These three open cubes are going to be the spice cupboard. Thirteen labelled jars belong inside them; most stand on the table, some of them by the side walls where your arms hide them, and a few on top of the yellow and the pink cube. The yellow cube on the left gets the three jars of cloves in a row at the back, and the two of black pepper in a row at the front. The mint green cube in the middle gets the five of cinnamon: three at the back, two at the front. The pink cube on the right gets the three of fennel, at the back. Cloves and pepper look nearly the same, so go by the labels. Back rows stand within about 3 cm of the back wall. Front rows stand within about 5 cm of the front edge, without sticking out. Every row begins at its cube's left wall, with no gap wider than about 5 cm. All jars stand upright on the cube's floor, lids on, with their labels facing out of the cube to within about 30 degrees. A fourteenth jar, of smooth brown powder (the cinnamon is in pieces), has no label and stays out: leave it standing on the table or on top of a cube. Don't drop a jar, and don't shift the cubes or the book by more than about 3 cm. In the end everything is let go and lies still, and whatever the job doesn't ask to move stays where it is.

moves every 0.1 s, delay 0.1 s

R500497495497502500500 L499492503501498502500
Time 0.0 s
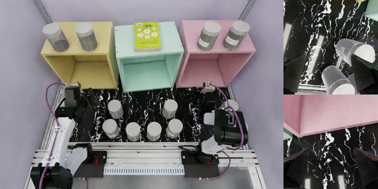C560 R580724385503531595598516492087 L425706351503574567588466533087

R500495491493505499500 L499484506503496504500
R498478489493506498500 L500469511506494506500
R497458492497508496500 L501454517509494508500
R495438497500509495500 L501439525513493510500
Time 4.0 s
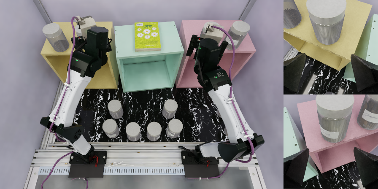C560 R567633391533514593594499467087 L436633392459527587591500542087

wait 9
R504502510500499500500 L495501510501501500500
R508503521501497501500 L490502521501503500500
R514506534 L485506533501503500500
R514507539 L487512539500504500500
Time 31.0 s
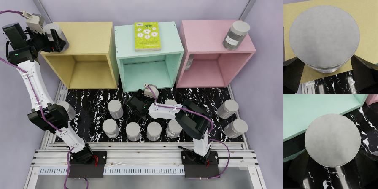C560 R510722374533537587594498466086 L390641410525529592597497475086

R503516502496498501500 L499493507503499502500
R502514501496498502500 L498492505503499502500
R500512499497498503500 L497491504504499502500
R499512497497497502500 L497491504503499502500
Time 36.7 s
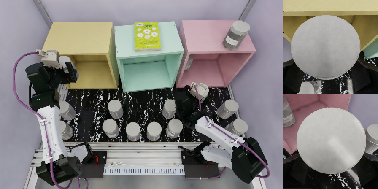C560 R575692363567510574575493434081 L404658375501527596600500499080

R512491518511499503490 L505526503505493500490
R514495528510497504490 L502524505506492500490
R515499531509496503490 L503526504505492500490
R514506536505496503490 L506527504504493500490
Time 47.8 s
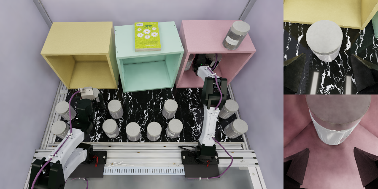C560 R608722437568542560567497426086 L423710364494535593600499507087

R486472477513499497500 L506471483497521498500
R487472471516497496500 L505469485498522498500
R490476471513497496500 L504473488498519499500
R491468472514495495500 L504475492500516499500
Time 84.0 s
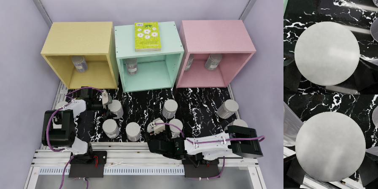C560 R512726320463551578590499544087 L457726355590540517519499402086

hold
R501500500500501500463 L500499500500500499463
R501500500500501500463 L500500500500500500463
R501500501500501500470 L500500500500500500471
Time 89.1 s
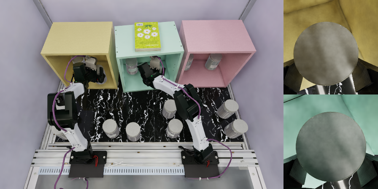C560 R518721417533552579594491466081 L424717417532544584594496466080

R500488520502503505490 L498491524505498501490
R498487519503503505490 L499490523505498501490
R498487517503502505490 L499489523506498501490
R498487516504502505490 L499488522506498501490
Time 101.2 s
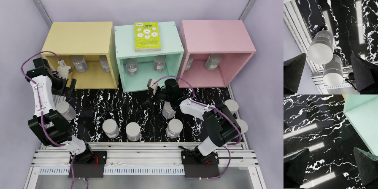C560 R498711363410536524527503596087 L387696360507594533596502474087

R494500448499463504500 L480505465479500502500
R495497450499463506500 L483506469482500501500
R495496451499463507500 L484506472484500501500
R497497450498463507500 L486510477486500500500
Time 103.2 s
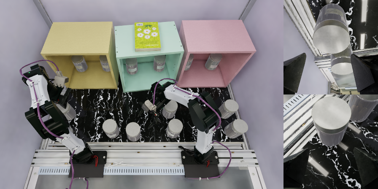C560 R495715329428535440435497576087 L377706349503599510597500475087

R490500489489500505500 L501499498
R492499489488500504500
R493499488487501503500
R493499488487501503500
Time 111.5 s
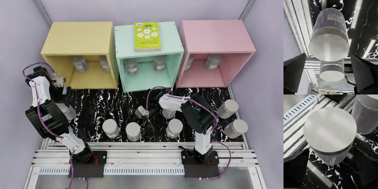C560 R486722321427527437435502576087 L378712350499599511600501501087

L501517499
L502518499
L502518499
L502517499
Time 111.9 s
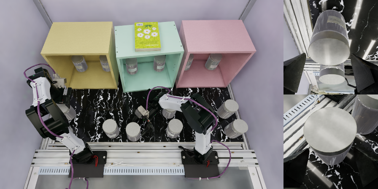C560 R486722321427527437435502576087 L378714350499599511600501501087

L501517499
L501518499
L502518499
L502518499
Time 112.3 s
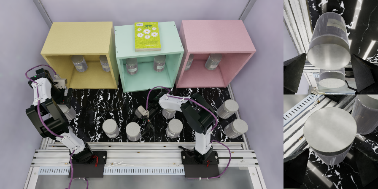C560 R486722321427527437435502576087 L378717350499599511600501501087

L502518499
L502517499
L502518498
L502518498
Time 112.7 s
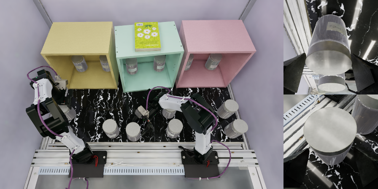C560 R486722321427527437435502576087 L378719350499599511600501501087

L501519498
L500500500
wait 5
L500503500501496500500
L500506499501492500500
L500507498501492500500
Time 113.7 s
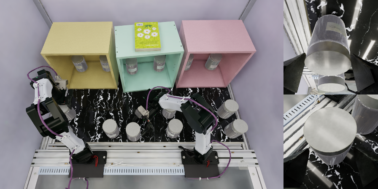C560 R486722321427527437435502576087 L378719351499599511600500503087

L499509497500493500500
L500512496500494500500
L500513495499495499500
L501516495499497499500
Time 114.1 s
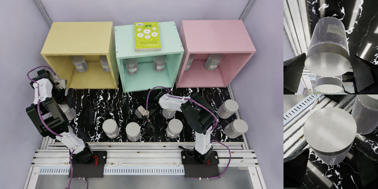C560 R486722321427527437435502576087 L378719351499599512600500508087

L501516495
L501516495
L502516494
L502516494498499499500
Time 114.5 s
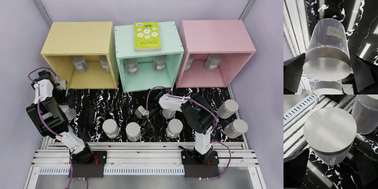C560 R486722321427527437435502576087 L378722351499599512600500509087

L503516493
L502513493
L502511493
L501509494
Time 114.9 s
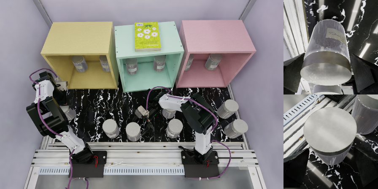C560 R486722321427527437435502576087 L379723351499599511600500509087

L501509494
L502509494
L502507494
L500504497
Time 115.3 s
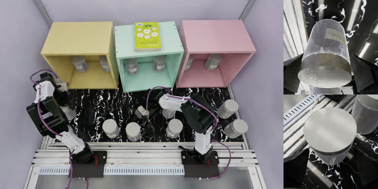C560 R486722321427527437435502576087 L379725350500599510600499509087

hold
hold
hold
hold
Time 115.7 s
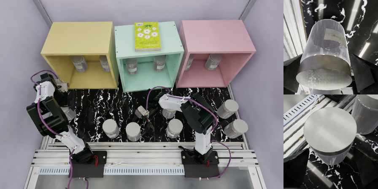C560 R486722321427527437435502576087 L379726350499599510600500510087

hold
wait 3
R505496499499499499500 L501500500499501500463
R510492498498499498500 L501500500499501500463
R514484500498499498500 L504488495497501498470
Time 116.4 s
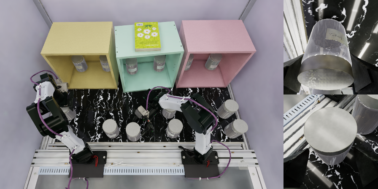C560 R487722320428527436435503576087 L379726350499599510600500510080

R515477504498499499500 L506476490495502497470
R517469507 L505463494497506498470
R518465508 L502452500500509499490
R519463509 L499457506503513501490
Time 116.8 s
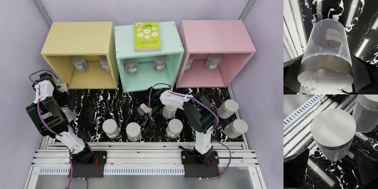C560 R490715324428527436435503576087 L380721348502600507600498508080

R520462510 L499466507504515502490
R525462512499502497500 L501475504504517501490
R529464513498505496500 L502479503504518501490
R525477506497504495500 L501479505505515501490
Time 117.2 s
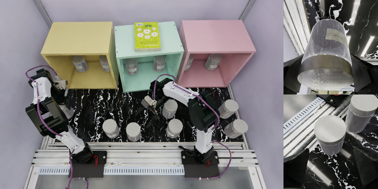C560 R496705329426527439437502577087 L379716348502600506600498498080

R527475506499506495500 L502478508506515501490
R529473507501508495500 L503477509506516501490
R525477505501508496500 L503477509506515501490
R530478508501511496500 L504478509506515501490
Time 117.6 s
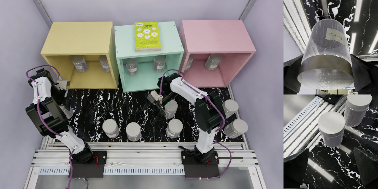C560 R503697333422530446443500582087 L378716348503600505599498487080

R534483508499512494500 L504478508506515501490
R529492504496510493500 L504479508507513501490
R534496505495512493500 L505478508507514501490
R537499504495513492500 L505478509507515501490
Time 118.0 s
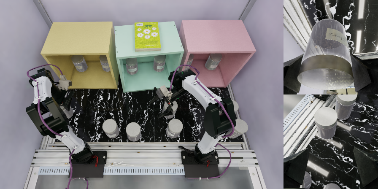C560 R512691338416534458454495588087 L378715349504600505597497477080

R530502501494510493500 L505479508506513501490
R534501504495512493500 L505479508506515500490
R536501505495512493500 L505479508506518500490
R529504501494510494500 L504479508506516500490
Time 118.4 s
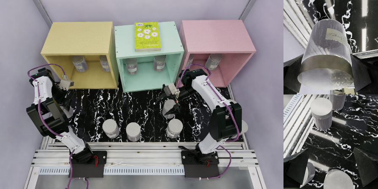C560 R521691342413538468464495593087 L379715349505600505594497467080

R533504504494511494500 L505478509506518500490
R534505504495511494500 L506477509507520500490
R537507506495512494500 L506477509507523500490
R539509508496513495500 L507478508507524500490
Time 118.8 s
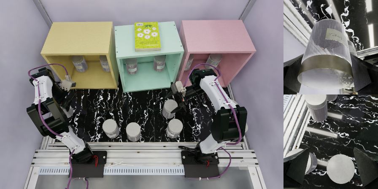C560 R530690345411541479475497597087 L379714349506600504590496456080

R534513507497511495500 L507478508506524500490
R530517506498510496500 L507479508506524500490
R529526507499510496500 L507479508506523500490
R530532510500510496500 L507479507506522500490
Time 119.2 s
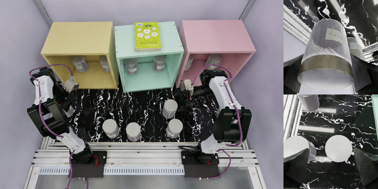C560 R542694349411545492491498600087 L379713350508600503578496438080

R522526508501507496500 L507479507506517500490
R520529508500506496500 L507479507506516500490
R520532507500507497500 L507480507505517500490
R520536505498508497500 L507480507505518500490
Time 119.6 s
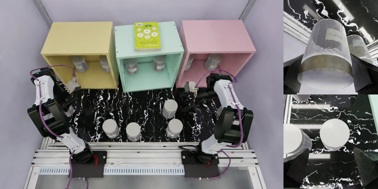C560 R548701352412548500498496600087 L380712351508600503570496428080

R521536505497508498500 L507480507505518500490
R516530503496506498500 L507480507506517500490
R512526500494505499500 L506480506506516500490
R507521497494504500500 L506479506506515500490
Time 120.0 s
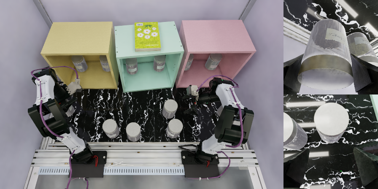C560 R553708353413550507505495600087 L380712351509600501561496421080

R503517496493503501500 L507480506506515500490
R501512497493502501500 L508481505505515500490
R501509497494501501500 L508482506505515500490
R501509497493501501500 L508482505505514499490
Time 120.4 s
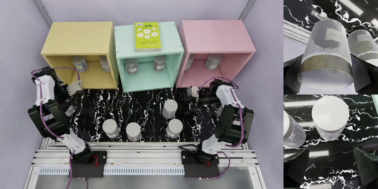C560 R554710353414550508507495600087 L380711352509600501551497414080

R501509496493501501500 L507483504505514499490
R501508496494501501500 L507483504504514499490
R500505497496501501500 L508483504504514500490
R500502497 L508484503504514500490
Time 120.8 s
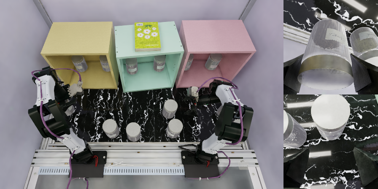C560 R555712353414550507507499600087 L381711353510600500542496409080

R499501497 L508484504505514500490
R499500498 L507485504505515500490
L506487505505515500490
L506495506505516501490
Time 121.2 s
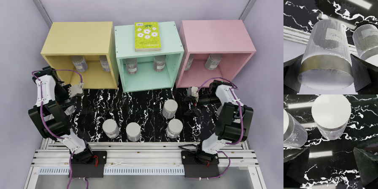C560 R555712353414550507508500600087 L381711354509600501533498406080

L506502506505516501490
L506503506505513501490
L506503505504510501490
L505500505505507501490
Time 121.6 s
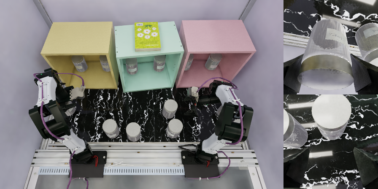C560 R555712352413550507508500600087 L381714354510600500524498403080

L505500503504505500490
L505499501503504500490
L505498502503504500490
L505499501503504500490
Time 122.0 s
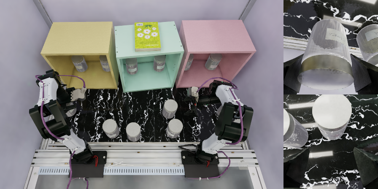C560 R555712352413550506508501600087 L382717354510600500522498402080

L506499500502503500490
L505496501503503500490
L504493503503503500490
L504492503503503500490
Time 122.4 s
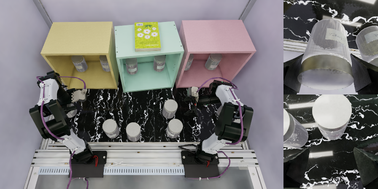C560 R555712352413550506508501600087 L382719353510599499522497402080

L505492503503503500490
L505492503503503500490
L504492503503503500490
L503493502503502500490
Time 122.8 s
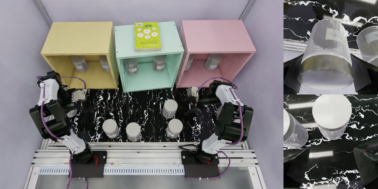C560 R555712352413550506508501600087 L383718354509600500520498402080

L502496501
L502499500
L502501500
L502501500
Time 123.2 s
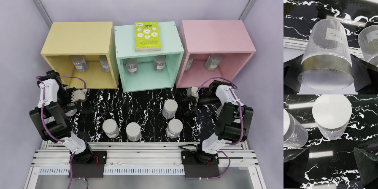C560 R555712352413550506508501600087 L383716354509600502519501402080

L501501499
hold
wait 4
R494505506501501500500 L499507501
R488511511502503499500 L498514504501500500490
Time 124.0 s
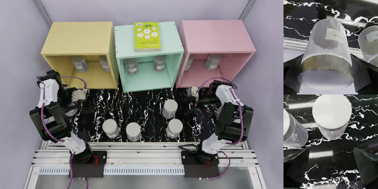C560 R555713352413550506508501600087 L383716354510599503519501402080

R479517514502503499500 L498520504
R472518517504502500500 L498525504
R469515519506502500500 L498523504501500501490
R471511520507502501500 L498520504500500500490
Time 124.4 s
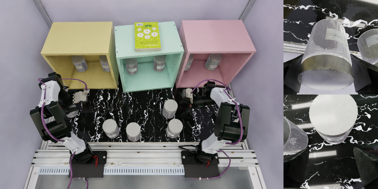C560 R548721352414551504508506599087 L384721353510599502519500402080

R476505519508503501500 L497516504
R480501518508502501500 L497512505
R483499516508502501500 L498509504
R484498514508501501500 L498507503
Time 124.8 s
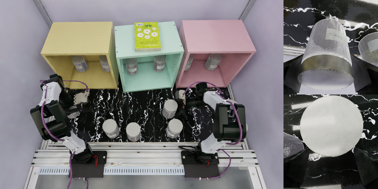C560 R541725353414552505510506599087 L384723353510599502519500402080

R486498512507501501500 L498507503
R490495512507501501500 L498507503
R491494511507500501500 L498507502
R492495508507499501500 L499506502
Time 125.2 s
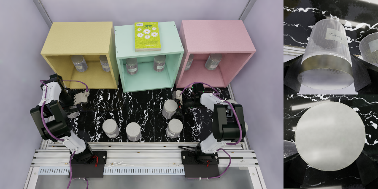C560 R539727353414551505510507599087 L383724354510599502519500402080

R491496505506499501500 L499504501
R490498504506498501500
R491496505506499500500
R493495506506499500500
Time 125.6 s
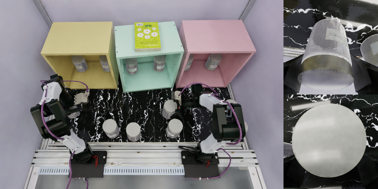C560 R537728353414551505509506599087 L383725354510599502519500402080

R495494507506499500500
R497493507506500500500
R497493507506499500500
R497493507506499500500
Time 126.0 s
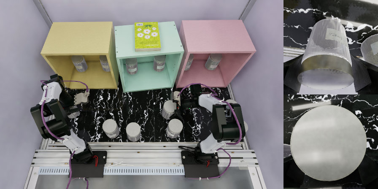C560 R536728353414551505509507599087 L383725354510599502519500402080

R498494507506499500500
R499495506505500500500
R500497505504500500500
R500499503
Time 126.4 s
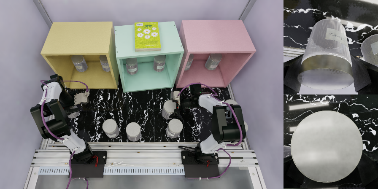C560 R535726354414550506509502600087 L383725354510599502519500402080

hold
hold
hold
hold
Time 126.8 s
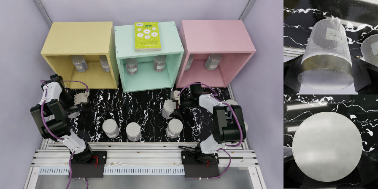C560 R535726355414550507509501600087 L383725354510599502519500402080

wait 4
R500501499499500500463 L500500500500500500514
R500501499499500500463 L500500500500500500507
R500501499499500500470 L500500500500500500507
R500501499499500500470
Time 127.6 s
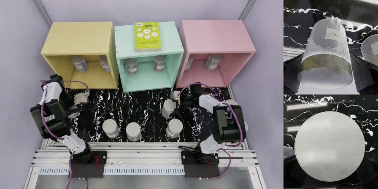C560 R535726355414550507509501600081 L383725354510599502519500402086

R500501499499500500470
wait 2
R501495497497500500490 L502489494497500499500
R501489494496500500490 L504478487495500498500
R501482495496500500490 L503463487495500498500
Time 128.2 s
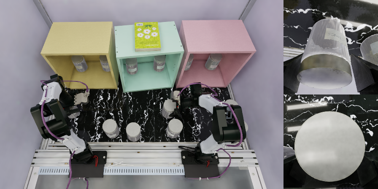C560 R535726355414550507509501600081 L384725353511599501519499402086

R501475496497500500490 L500450491497500499500
R501473500 L499450495
R500468507503502500490 L497448495501498500500
R499467512504503500490 L497447494501496500500
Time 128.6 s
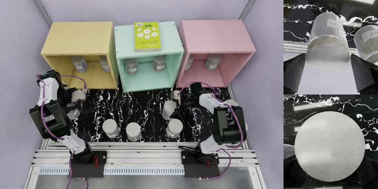C560 R536723352414551504509507599081 L384715353512599497518495402086

R499471512504503500490 L497455495502496500500
R494469516504505500490 L498463495503492499500
R489468518503507500490 L499473492503488498500
R482462523503510500490 L499477491504485497500
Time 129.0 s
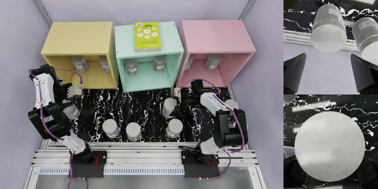C560 R534718352415552506512509599081 L383704352513599498522496402086

R477456531506513500490 L499477492505483497500
R472453536507516500490 L501478490506480497500
R469453538508518501490 L503479488506478496500
R477460533507515501490 L503481491506482497500
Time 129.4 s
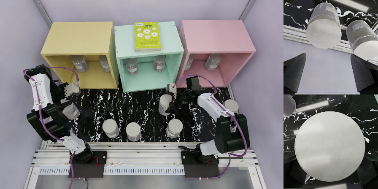C560 R526711356417554513521509597081 L382701349516599502536496407086

R474461534508517502490 L503483488506480497500
R471461535509519503490 L504485486506478496500
R475464531510516503490 L503488488505481497500
R469461531512517504490 L505490484505479496500
